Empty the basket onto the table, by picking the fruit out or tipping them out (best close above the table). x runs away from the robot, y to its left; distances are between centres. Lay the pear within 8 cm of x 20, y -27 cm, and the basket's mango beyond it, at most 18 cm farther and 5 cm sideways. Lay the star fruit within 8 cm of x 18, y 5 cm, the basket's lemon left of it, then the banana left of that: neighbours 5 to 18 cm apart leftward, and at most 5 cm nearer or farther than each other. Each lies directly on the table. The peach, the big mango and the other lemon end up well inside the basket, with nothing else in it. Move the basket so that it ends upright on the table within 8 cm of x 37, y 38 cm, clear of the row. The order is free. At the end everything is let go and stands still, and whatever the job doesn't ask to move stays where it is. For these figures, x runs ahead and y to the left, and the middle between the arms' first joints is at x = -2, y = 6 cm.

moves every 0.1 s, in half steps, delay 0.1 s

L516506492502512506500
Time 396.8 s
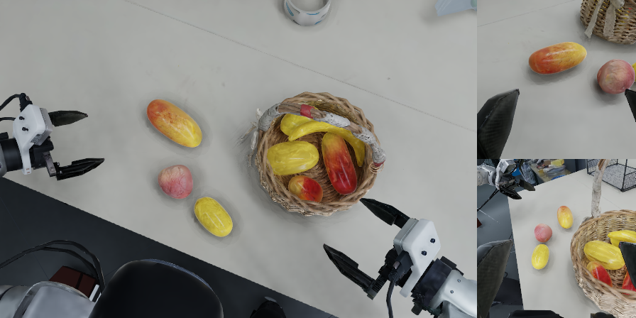C576 R529673270424525560564525572082e549676206 L438700308585540535544484412082e400685247

L535510485506524511500
L558516474509540518500
L571520467512550521500
L581526459514558525500
L584530456515560529500
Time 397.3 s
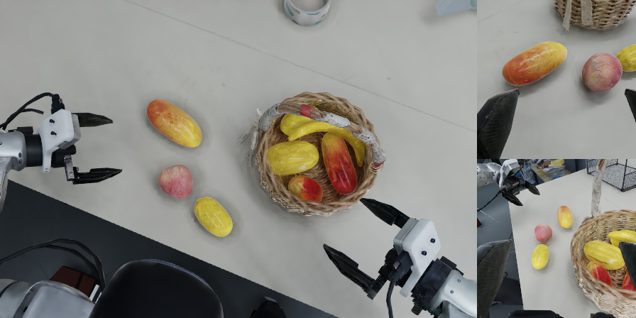C576 R529673270424525560564525572082e549676206 L450703304587548514519494402082e401684253

L584532451514562531494
L581532448514562531494
L576534446514562531492
L571536445514560531494
L561538447512556532500e540486560
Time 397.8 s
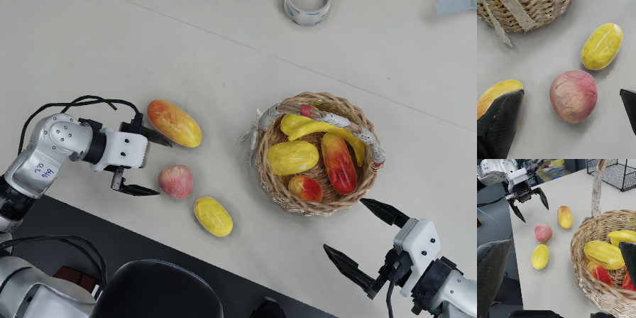C576 R529673270424525560564525572082e549676206 L469707294574566483471507404072e407682265

L553538448510552533500e545486556
L538538454507544529500
L530536461505538524500
L515524477504522516500
L505512492503510507500
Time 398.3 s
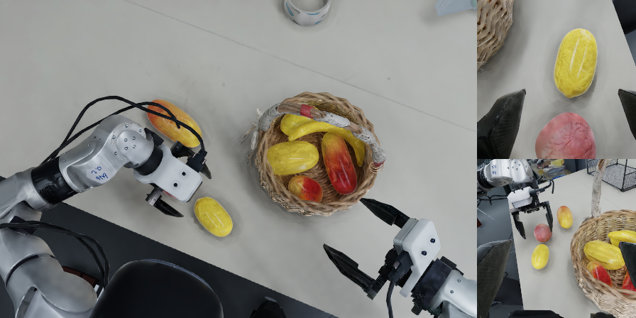C576 R529673270424525560564525572082e549676206 L479713285552578467441505420071e415681275

L498504501
hold
L501498504
L501498504
L501498504
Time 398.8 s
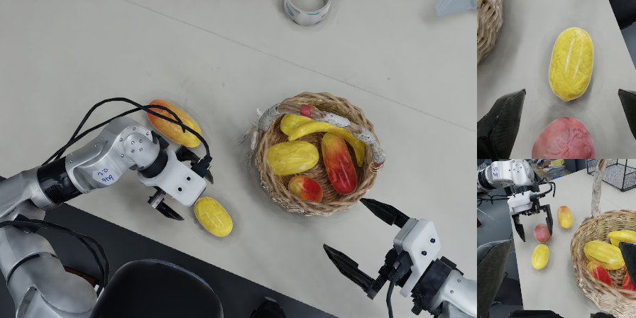C576 R529673270424525560564525572082e549676206 L478714284551579466440504420071e416681276

hold
hold
L501498504
L503498503
hold
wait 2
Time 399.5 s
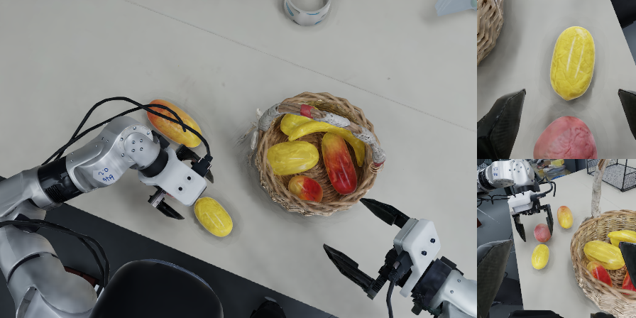C576 R529673270424525560564525572082e549676206 L479714285551579467440505420071e418681277

hold
L510506488507508508500
L520514473514518514500
L519528471514530527500
L511538477509536535500
L507552480502520523500e536490521
L507562480498500507500e509504501
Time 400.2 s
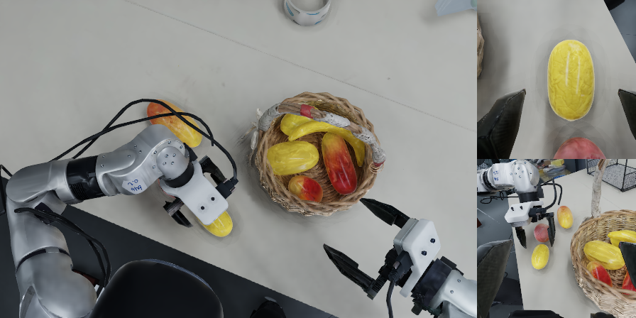C576 R529673270424525560564525572082e549676206 L483719280531589466425502434071e424681281

L507552478496494500500
L513538482
L511520494499500498460
L510510503500500500460
L506504504500500500460
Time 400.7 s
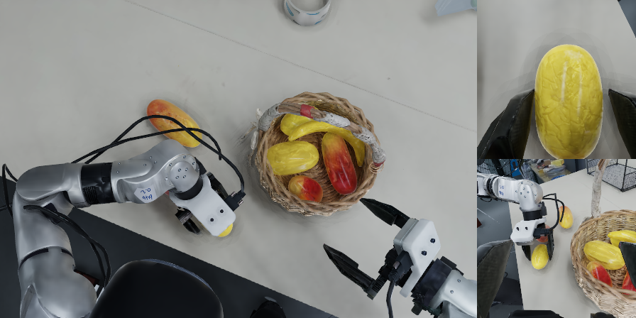C576 R529673270424525560564525572082e549676206 L485726278532588465426500432044e426682281

L503502501500500500460
L500500500500500500460
L502500499500500500460
hold
L491486488502502495490
L481472479503504490490
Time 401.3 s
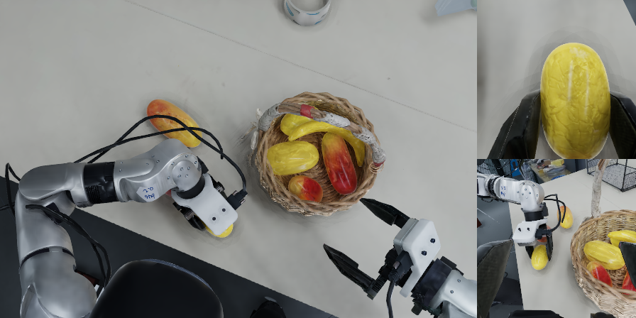C576 R529673270424525560564525572082e549676206 L485726278532588465426500432043e424681280

L457464465503504486490
L443460457503506484490
L420458470504506488490
L411454486507506489490
L405454525507502497490
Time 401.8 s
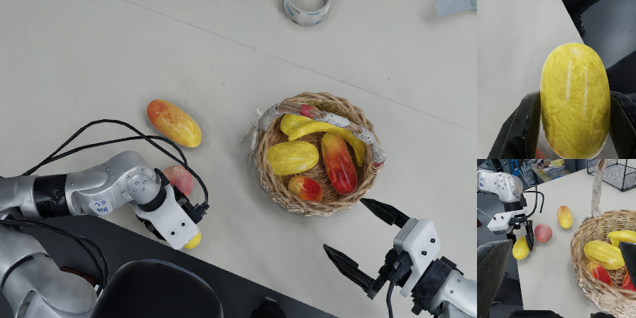C576 R529673270424525560564525572082e549676206 L467720273536588468426505433043e410673273

L410454551509500501490
L416454577510494503490
L412456584508488504490
L418458578509484501490
L422460570509482501490
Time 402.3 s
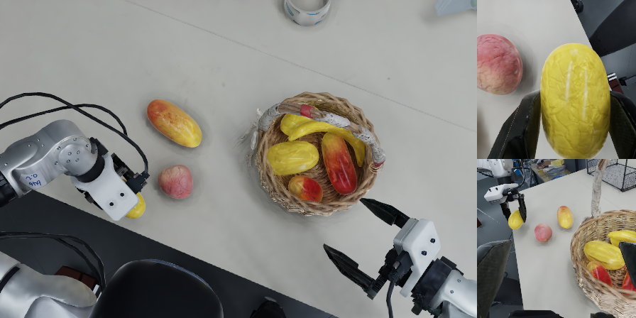C576 R529673270424525560564525572082e549676206 L446711288533591477430507429043e402657265

L433464555510484498490
L443468547509486496490
L465480526505492496490
L486490514503496497490
L495496504
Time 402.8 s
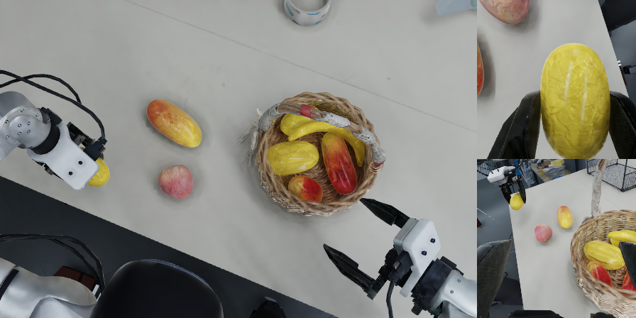C576 R529673270424525560564525572082e549676206 L436706296535592484435512425043e402652263

L496498501
L496498501
L496498501
L496498501
L496498501
L496498501
L496498501
L496498501
hold
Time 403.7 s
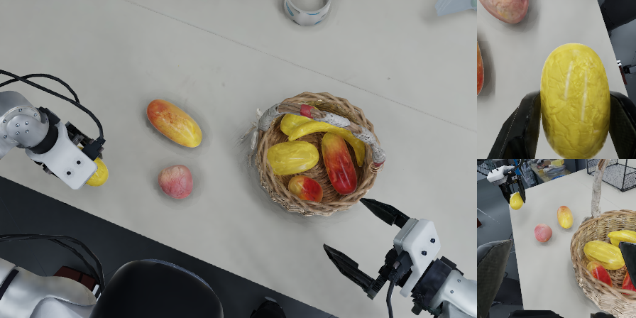C576 R529673270424525560564525572082e549676206 L435706296535592484435512425043e402652263

hold
R493512515504500483500
R485524529510498469500
R475542548513498448500
R472556556515498437500
R472562562514500429490
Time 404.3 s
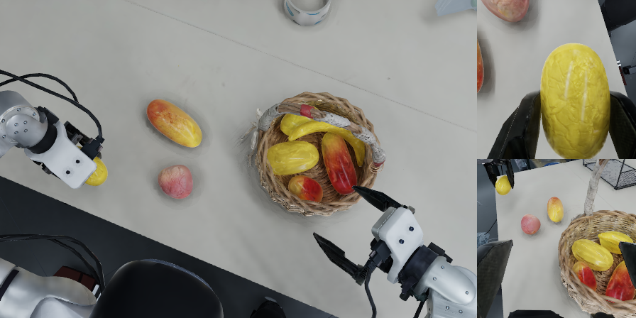C576 R525678277431539561567503574082e550676210 L435706296535592484436511424043e402652263

R475564563514500424490
R481564563512502423477
R487564563512502423481
R498566558507504427480
R506568555505506428489
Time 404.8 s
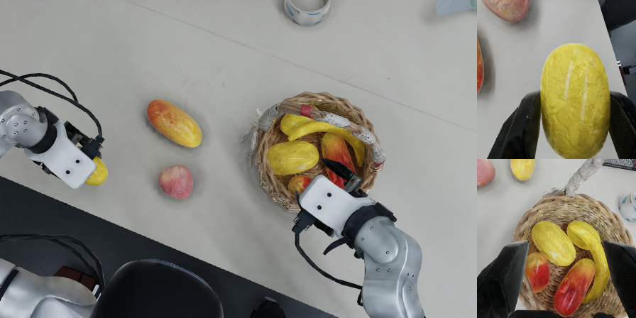C576 R520689292460563566555459573050e550673221 L435706296535592484436512424043e402652263

R515568556501504434495
R524564557499504436500
R535556553496504450500
R541548547497506458500
R530526529499504475500
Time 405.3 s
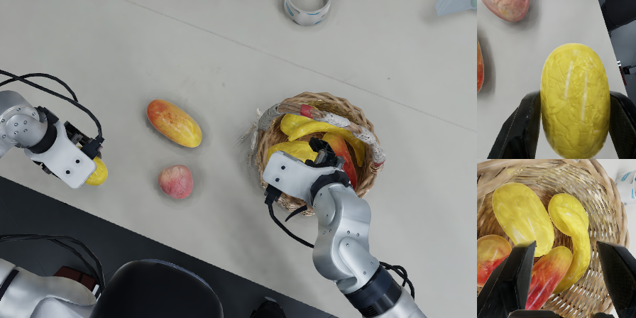C576 R524702303489575565535441573045e548671233 L435706296535592484436512424043e402652263

R515508516501500487500
R506494511504500494500
R502490510
R501488508
R501488508
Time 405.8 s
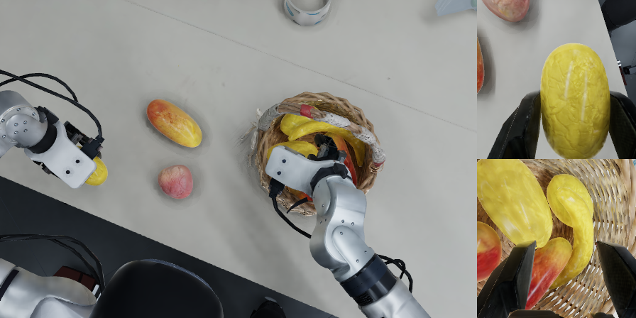C576 R526705304493576564533441574045e547671236 L435706296535592484436512424043e402652263

R501488508
R501488508
R501488508
R501488508
R501488508
R501488508
R500488506
R500492504
R499494503
R499494503
